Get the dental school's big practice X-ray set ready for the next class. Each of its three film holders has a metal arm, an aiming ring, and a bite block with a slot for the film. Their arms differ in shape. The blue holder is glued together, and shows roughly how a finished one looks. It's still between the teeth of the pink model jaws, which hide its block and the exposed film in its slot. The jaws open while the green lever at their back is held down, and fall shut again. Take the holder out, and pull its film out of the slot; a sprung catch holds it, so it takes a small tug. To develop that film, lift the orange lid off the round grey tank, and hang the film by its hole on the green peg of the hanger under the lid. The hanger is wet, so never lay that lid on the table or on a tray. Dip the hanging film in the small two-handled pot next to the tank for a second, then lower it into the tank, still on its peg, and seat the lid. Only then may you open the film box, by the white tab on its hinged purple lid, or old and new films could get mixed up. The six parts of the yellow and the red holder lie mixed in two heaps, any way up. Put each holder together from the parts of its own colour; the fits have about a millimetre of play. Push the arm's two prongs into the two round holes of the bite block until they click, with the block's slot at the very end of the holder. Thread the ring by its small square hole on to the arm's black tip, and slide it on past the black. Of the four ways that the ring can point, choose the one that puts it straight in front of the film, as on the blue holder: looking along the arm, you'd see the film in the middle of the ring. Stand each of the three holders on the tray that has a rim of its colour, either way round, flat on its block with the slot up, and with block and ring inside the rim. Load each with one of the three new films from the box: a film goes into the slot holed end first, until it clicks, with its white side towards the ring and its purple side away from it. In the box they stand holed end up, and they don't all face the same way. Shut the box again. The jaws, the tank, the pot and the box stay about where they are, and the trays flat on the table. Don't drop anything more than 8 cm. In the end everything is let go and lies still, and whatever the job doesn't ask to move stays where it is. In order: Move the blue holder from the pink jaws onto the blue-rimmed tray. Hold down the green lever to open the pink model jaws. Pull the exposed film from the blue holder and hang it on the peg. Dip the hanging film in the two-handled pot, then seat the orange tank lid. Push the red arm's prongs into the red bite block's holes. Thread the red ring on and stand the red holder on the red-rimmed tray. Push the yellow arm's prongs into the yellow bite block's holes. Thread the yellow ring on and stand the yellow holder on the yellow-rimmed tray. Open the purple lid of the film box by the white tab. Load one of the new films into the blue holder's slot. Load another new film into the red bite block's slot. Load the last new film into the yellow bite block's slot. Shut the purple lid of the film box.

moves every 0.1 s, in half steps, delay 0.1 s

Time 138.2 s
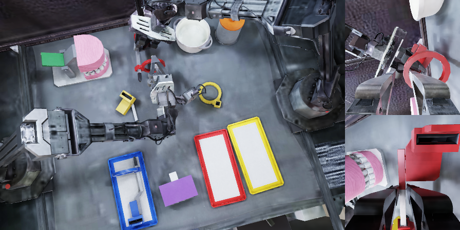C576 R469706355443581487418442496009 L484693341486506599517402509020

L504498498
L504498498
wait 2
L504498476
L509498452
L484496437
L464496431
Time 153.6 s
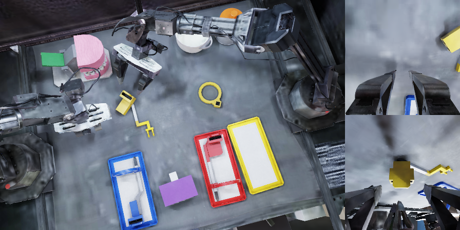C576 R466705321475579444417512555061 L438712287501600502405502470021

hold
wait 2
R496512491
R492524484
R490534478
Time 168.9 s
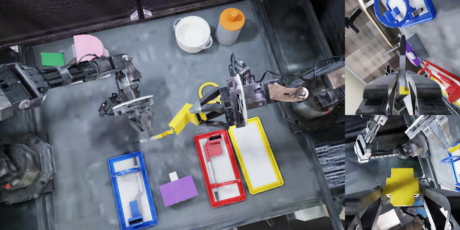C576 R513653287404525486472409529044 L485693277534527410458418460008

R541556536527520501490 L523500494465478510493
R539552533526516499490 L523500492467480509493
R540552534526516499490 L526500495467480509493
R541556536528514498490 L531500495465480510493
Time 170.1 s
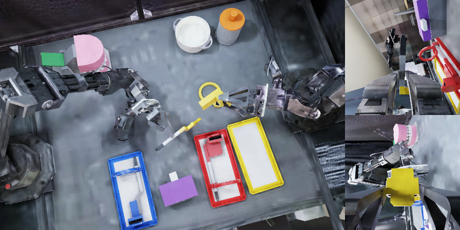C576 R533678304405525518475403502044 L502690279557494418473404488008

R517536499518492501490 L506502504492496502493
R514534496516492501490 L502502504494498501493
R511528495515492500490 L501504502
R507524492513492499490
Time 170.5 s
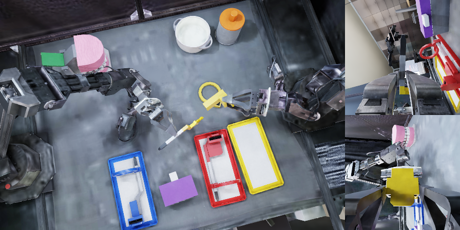C576 R535683304405524518475403496044 L503690280558494419473404489008

R503522488510492498490 L500504500495498503492
R501520488507494497490
R500518487507494497490
R499518489507492497490
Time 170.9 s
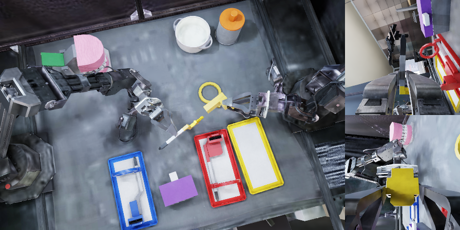C576 R536686303405525516474404495044 L503690280559493419474404490008

R499514489507494497490
R499510494505494497490
R501506497506496499490
R501506497506498499490
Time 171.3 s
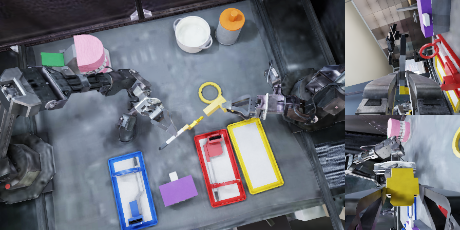C576 R535687301405527514472404494044 L503690280559492419474404490008

R500506500506498499490
R500504500506498499490
hold
hold
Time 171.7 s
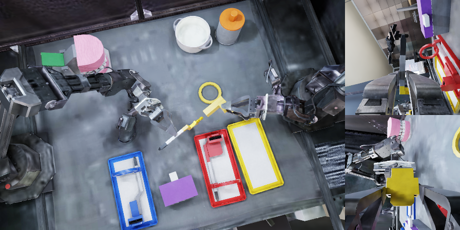C576 R535688301405527514472404493044 L503690280559492419474404491008

hold
hold
hold
L505498506497500499493
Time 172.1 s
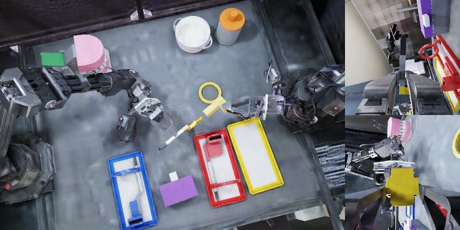C576 R535688302405526514472404491044 L503690280559492419474404491008

L509496511
L512496512
L513494509
L511494510
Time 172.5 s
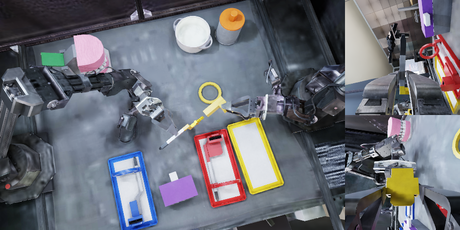C576 R535688301405526514472404491044 L504690280559491420475403493008

L510494508
L511494510
L511492510
L511494510
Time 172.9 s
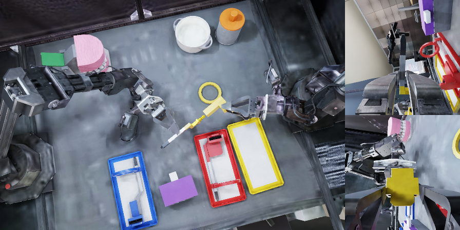C576 R535688301405526514472404491044 L504690281559491419475403493008

L511494510
L511494510
L511492510
L509494509
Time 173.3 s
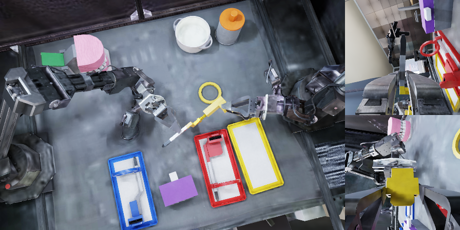C576 R535688302405526514472404491044 L506689282558491419475403493008

L508496507
L507496506
L507496506
L506496504
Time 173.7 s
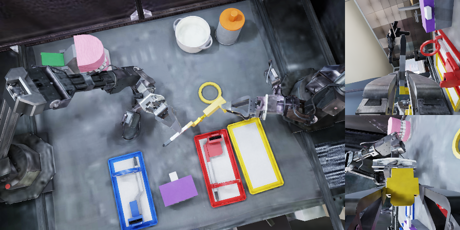C576 R535688302405526514472404491044 L506689282558491419475404493008

L505496502
L503498503
hold
hold
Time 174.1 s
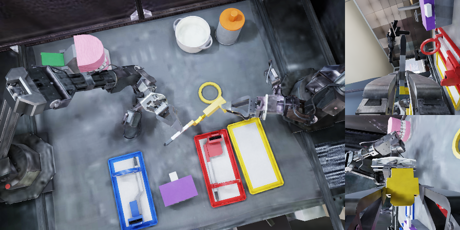C576 R535688302405526514472404491044 L507689283558491419474404492008

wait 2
L504498505
L510496508
L515494513
L516494515
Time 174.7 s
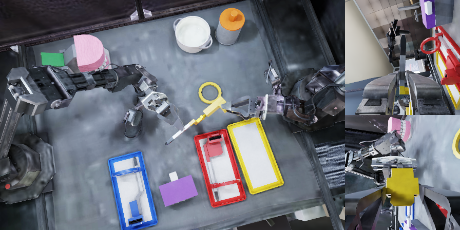C576 R535688301405526514472404491044 L508688284558491419475404492008

L511494510
L513492514
L512494512
L512494512
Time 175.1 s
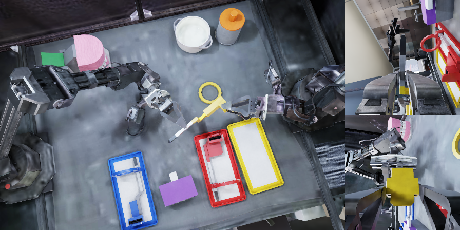C576 R536688302405527514472404491044 L509688285557491419475404493008

L510494513
L509494511
L509492511
L507492510
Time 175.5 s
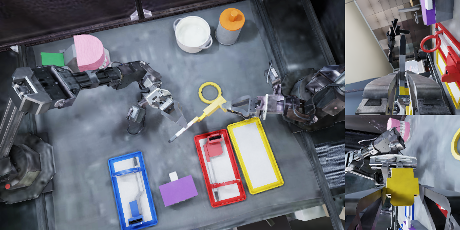C576 R536688302405527514472404491044 L510688285557491418475403493008

L507492510
L507492510
L503494507
L498496501
L498496501
L499496503
L499496503
L499496503
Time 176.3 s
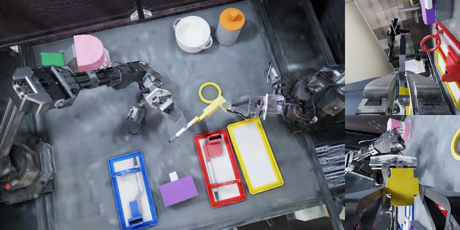C576 R536688302405527514472404491044 L510688285557491418474404493008

L499496503
L499496503
L499494503
L500496504
L500496504
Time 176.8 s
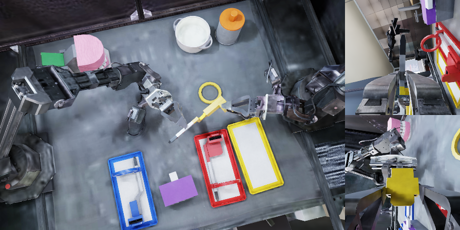C576 R536688302405527514472404491044 L510688285558491419474404493008

L500498504
L500498504
L500496504
L500498504
L500498504497500499514
L500498504497500499514
L499498503499500498511
R503504505 L497502493
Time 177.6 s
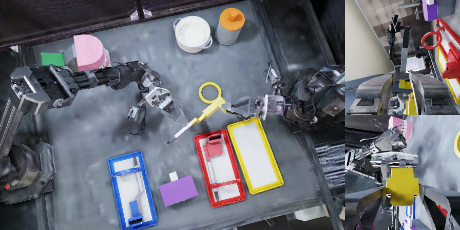C576 R535687301404526513473404491044 L510687287560490421474404493020

R503504505 L499502487
R503504505 L499504487
R504504505 L499502489
R504504505 L500502491
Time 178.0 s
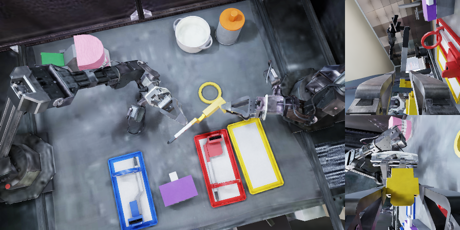C576 R535688301404526514473404491044 L510687287559490420474404493020

R502504504 L501502493
R502504504 L501502497
R502502504
L487506519
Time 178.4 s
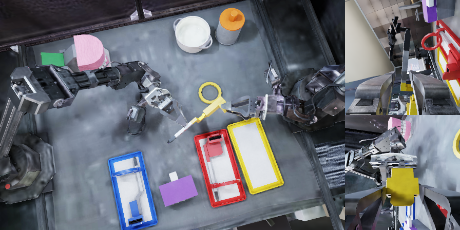C576 R535688302405526514472404491044 L510687286558490419474404493020

L473508537
R504508500503498497490 L475508547508500503500
R509516500506496493490 L482508552518500505500
R513530505509492485490 L497506541529504506500
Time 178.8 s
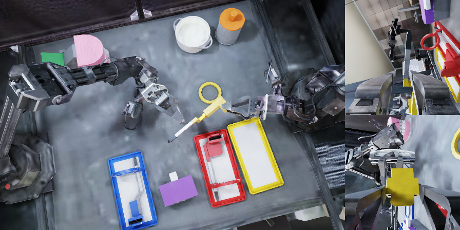C576 R536689302405528513471405490044 L506688291557494418474404488020

R518540510510490478490 L508504532537506509500
R508538532497496470490 L515498528543506507506
R499536551487504466490 L518494529545506506506
R496528568476512467490 L517494532545506506500
